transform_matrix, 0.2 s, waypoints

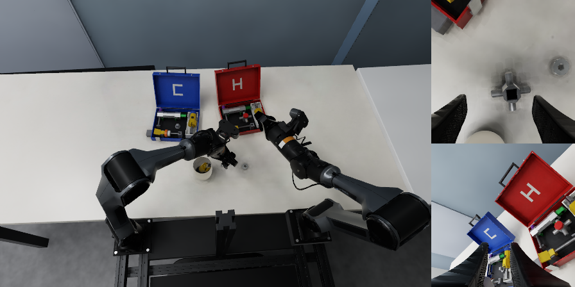R 306 -147 221, 88 40 -26, -1 -53 -85, 23. L 256 -21 59, 20 -22 -95, -70 -72 2, 68. Camera -153 26 922, 47 -3 -88, -5 -100 0
right matrix: 0.482 -0.009 0.876 0.306 -0.743 -0.533 0.404 -0.147 0.464 -0.846 -0.264 0.221; gripper: 0.023
left matrix: 0.688 -0.698 0.197 0.256 -0.661 -0.716 -0.224 -0.021 0.297 0.024 -0.954 0.059; gripper: 0.068

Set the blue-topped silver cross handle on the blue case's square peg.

left matrix: 0.620 -0.766 0.170 0.243 -0.741 -0.643 -0.196 -0.029 0.259 -0.004 -0.966 0.051; gripper: 0.070
